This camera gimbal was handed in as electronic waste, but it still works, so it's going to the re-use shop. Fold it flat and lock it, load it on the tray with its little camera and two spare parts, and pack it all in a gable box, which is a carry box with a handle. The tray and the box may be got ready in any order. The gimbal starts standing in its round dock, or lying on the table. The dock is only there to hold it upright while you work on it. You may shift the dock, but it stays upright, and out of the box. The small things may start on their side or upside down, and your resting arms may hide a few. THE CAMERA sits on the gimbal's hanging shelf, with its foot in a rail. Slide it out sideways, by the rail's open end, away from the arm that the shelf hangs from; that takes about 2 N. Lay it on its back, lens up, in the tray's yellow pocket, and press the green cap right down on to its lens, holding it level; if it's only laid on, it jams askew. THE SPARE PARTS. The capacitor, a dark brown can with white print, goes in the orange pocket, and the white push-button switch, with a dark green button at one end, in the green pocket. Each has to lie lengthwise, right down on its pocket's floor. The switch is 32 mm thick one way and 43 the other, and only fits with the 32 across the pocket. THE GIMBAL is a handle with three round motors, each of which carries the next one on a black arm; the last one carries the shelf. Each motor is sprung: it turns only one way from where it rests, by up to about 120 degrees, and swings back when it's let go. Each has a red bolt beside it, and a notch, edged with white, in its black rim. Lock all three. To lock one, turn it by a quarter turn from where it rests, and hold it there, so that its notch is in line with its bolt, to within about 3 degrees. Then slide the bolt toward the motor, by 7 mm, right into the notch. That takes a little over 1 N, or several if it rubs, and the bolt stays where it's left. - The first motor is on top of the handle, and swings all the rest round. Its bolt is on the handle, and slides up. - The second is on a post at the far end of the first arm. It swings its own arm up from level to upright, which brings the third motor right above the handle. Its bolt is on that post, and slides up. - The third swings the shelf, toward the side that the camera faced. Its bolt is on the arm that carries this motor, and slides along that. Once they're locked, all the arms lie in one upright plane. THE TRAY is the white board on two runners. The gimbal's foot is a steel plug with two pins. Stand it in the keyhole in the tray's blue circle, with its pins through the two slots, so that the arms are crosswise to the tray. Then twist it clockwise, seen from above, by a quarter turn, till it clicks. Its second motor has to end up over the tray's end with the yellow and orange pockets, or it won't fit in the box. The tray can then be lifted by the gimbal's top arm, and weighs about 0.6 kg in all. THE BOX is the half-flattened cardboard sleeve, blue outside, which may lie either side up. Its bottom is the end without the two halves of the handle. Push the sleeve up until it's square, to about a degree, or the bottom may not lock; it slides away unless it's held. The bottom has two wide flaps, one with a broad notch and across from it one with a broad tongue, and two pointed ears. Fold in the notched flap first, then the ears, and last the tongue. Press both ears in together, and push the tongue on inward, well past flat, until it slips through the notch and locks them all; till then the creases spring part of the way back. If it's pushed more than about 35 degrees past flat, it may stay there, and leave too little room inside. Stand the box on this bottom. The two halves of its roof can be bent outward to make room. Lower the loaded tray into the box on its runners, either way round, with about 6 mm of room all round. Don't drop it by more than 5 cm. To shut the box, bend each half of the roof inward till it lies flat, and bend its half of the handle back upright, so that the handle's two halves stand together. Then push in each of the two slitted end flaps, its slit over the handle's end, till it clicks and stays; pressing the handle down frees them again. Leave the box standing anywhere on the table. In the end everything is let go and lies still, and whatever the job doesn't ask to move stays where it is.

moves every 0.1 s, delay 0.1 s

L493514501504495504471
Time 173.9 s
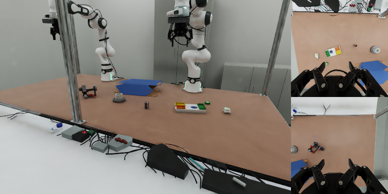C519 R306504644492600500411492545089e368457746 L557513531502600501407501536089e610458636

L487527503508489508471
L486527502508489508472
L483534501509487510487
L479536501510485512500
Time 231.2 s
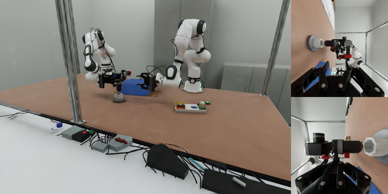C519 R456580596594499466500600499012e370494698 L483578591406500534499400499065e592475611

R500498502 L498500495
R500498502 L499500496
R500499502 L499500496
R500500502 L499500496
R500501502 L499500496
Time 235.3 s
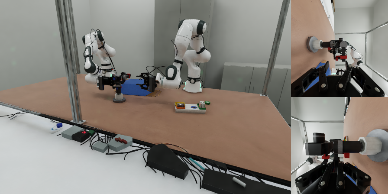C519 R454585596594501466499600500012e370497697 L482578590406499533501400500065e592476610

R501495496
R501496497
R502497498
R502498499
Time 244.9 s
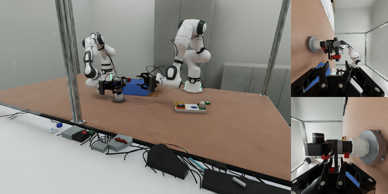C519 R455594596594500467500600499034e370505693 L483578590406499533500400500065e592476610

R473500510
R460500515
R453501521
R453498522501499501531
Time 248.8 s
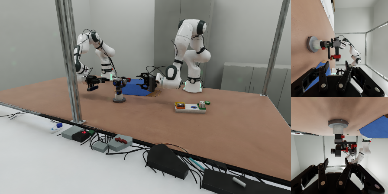C519 R424580592594498466534501594065e357497700 L483578590406499533500400500065e592476610

R500496506
R501498506
R502500506
R503502505
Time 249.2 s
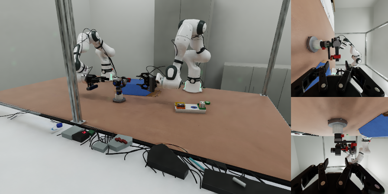C519 R423578592594499467533500594065e357495700 L483578590406499533500400500065e592476610

R503502504
R502502504
R502502504
R502502504
R502502503
R502502503
R502501503
R502501503
R502501502
R502501502
R502501502
R502501502
R502501502
R502501502
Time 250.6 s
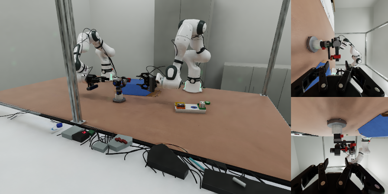C519 R423579593594499467533499594065e357495701 L483578590406499533500400500065e592476610

R501501501
hold
hold
hold
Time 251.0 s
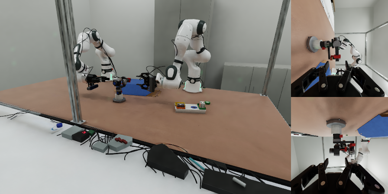C519 R424579593594500467533499594065e358494701 L483578590406499533500400500065e592476610

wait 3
R509501495 L490501503
R517501491 L481501506
R525500487 L472502508
R528499483 L465503508500499499500
R521497482499502498500 L468504502
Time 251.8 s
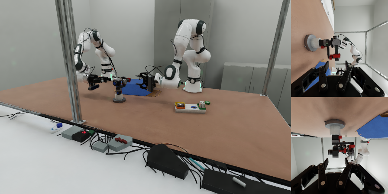C519 R428580594595502469531500595065e360494700 L480577594406499535501400500065e591476611

R518496481499503497500 L469505500
R515497481499503496500 L472506497500497500500
R513498481499503496500 L473507496501497500500
R509499482499503496500 L477508494501497500500
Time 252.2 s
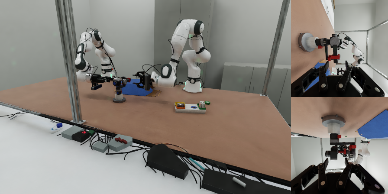C519 R434579592595503469531500595065e363494700 L474576596407501536499400501065e589475613

R509500481499503496500 L478509494501496500500
R508500481499503496500 L478510493501496500500
R509501481500503496500 L478510494501496500500
R510501481500503496500 L477510494501497501500
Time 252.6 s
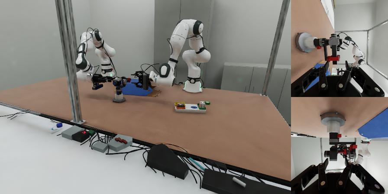C519 R437579592595503469531501595065e364494699 L471576597407501536499400501065e588476613

R510501480500503496500 L477510495502497501500
R509502481499503495500 L477510494502497501500
R506502481499503495500 L480511493502496500500
R504502482499503495500 L483510492501496500500
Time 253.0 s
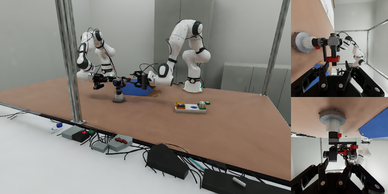C519 R440578591595504469531501595065e365494699 L469576598407501536499400501065e587476613

R501502483499503495500 L485510491501496500500
R501502483499503495500 L486509491501496501500
R501502484499503496500 L486509491501496501500
R501501484499503496500 L486509491501497501500
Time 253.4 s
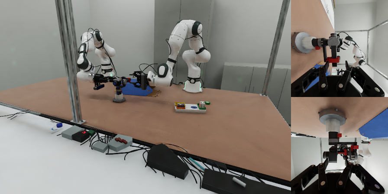C519 R440579590595503469531501595065e365495699 L468576598407501536499400501065e586476613

R501501484499503496500 L486509492501497501500
R501501485499503496500 L487509492501497501500
R501501485500503495500 L487509492501497500500
R501502487500503496500 L487509492501497500500
R500502488500502496500 L487509492501497500500
R500501489499502497500 L487509492501497501500
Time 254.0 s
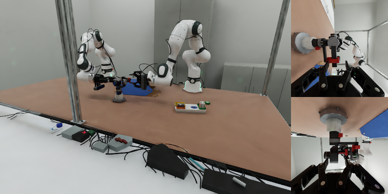C519 R440579589595502469531500595065e365496698 L468576598407501536499400501065e586477613

R499500490499502497500 L487509493501497501500
R500500490499502497500 L488508493501497501500
R500500491499502497500 L490508494501497501500
R500501491500502497500 L491507494
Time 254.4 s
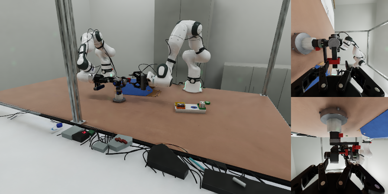C519 R440579589595502468532500595065e365496698 L467577598406501535499400501065e586477612

R500501491500502497500 L491506494
R500501491500502497500 L491506494
R500501491500502497500 L491506494
R500500491499502497500 L491506495
R500501492499502497500 L491506495
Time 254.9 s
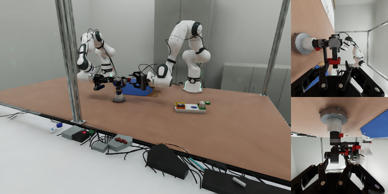C519 R440579588595502468532500595065e365497698 L467577597406501535499400500065e586477612

R499501493 L491506495
R498500495 L492506494
R498499496 L492506494
R498498497 L493506495
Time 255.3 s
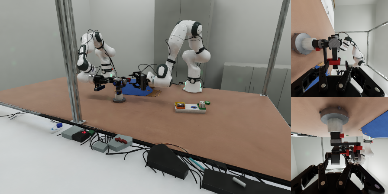C519 R441579587594501467533499594065e365498697 L466577597406501535499400500065e586478612

R498498497 L494505496
R498498497 L494504496
R498498497 L495503497
R498498497 L496503498
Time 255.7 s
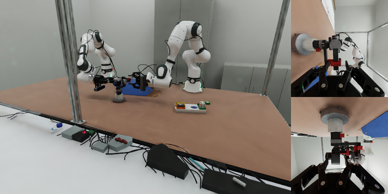C519 R441579587594501467533499594065e365498697 L466578597406501534499400499065e585478611

R498498497 L497502498
R498499498 L498502498
R498500498 L498502498
L498502498
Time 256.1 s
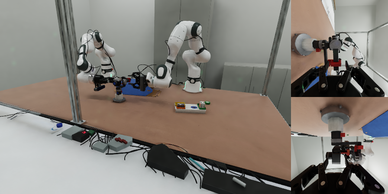C519 R441579587594500467533499594065e365498697 L465578597406500534499400499065e585479611

L498502498
L498502498
L498502499
hold
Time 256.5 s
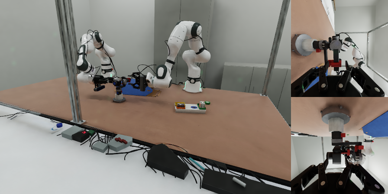C519 R440579586594500467533499594065e365499697 L465578596406500533499400499065e585479611

hold
hold
hold
hold
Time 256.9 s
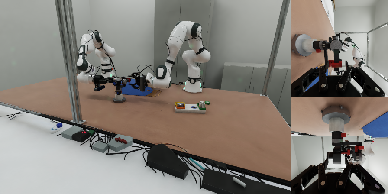C519 R440579586594500466534500594065e364499697 L465579596406500533500400500065e585479611

R500499501500500500460 L500500499500500500460
R500499501500500500460 L501500499500500500460
R500499501500500500460 L501500499500500500460
R500500501500500500460 L501500499500500500460
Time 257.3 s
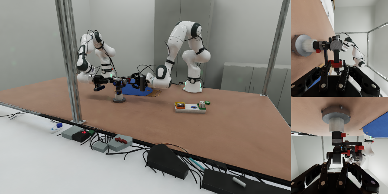C519 R440579586594499466534500594040e364499697 L465579596406500533500400500043e585479611

R500500501500500500468 L501500500500500500463
R500500501500500500468 L501500500500500500464
R500500501500500500468 L501500500500500500464
hold
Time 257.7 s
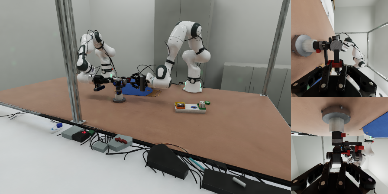C519 R440579586594499466534500594032e364499697 L465579596406500533500400500036e585479611

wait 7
R500500501488500505490
R500500501476500509490
R500500501467500513490
R500500501463500514490
R500500501461499515490
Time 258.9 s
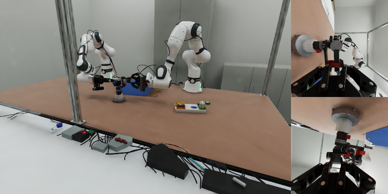C519 R440579586594499466533526591032e364499697 L465579596406500533500400500036e585479611

R500500501460499515490
R500500501460499515490
R500500501460499515490
R500500501460499516490
